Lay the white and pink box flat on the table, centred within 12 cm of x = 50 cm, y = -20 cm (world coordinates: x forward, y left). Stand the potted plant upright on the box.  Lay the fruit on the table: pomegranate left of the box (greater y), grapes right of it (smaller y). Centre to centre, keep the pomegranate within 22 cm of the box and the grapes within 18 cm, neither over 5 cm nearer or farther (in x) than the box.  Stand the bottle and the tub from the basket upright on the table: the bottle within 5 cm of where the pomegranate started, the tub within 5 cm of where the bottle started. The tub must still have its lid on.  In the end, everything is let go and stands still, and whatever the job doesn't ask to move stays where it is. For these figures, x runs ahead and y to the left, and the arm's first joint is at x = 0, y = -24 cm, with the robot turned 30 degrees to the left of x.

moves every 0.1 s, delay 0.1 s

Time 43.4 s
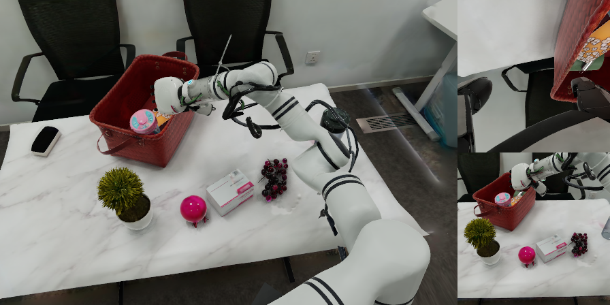C552 R469655417522570568404505527088e548625347

R426488494505507501500
R432496488503507500500
R448501484502504500500
R462503485
R481503492
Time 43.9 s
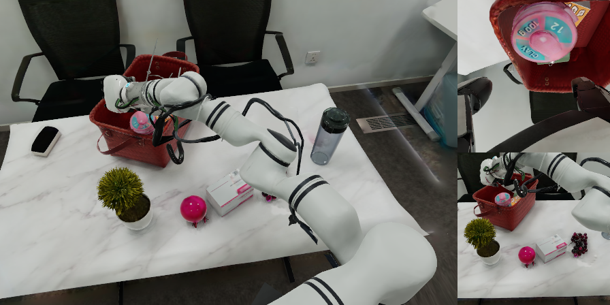C552 R441652415531565569408503539088e522616340

R494501497
hold
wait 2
R500508500501501499500
R500517501502501499500
R498528498
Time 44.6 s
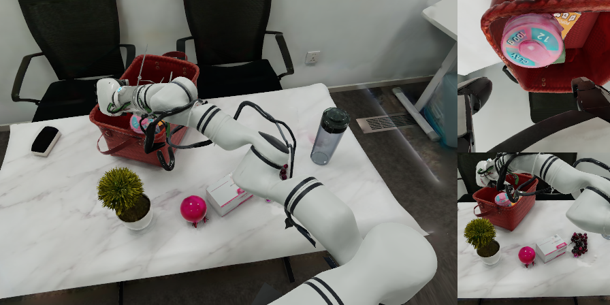C552 R438654415532564570408502539088e518616338

R498533497
R500528498
R500521499
R500515500
R500513499
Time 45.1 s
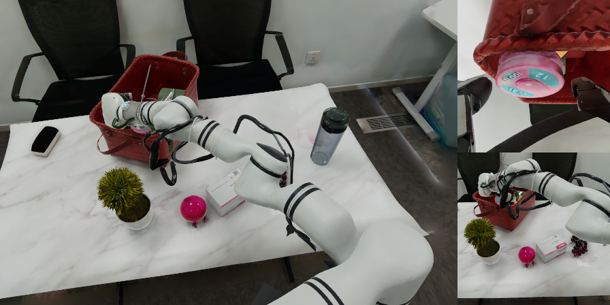C552 R438665415532563571408502539088e519622337

R500509498
R500505498
R499502499
hold
hold
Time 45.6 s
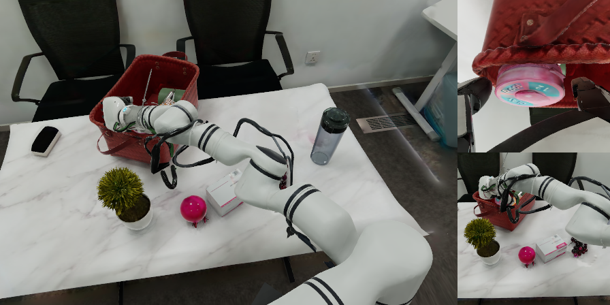C552 R438667414532563570408503539088e519624337

hold
hold
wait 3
R500500500500500500460
R500500500500500500460
R500500500500500500460
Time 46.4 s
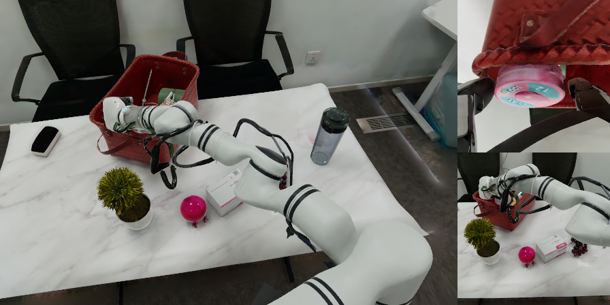C552 R438668414532563570408503539077e519623337

R500500500500500500460
R500491500500500500460
R500483500500500500460
R500464501
R499450502
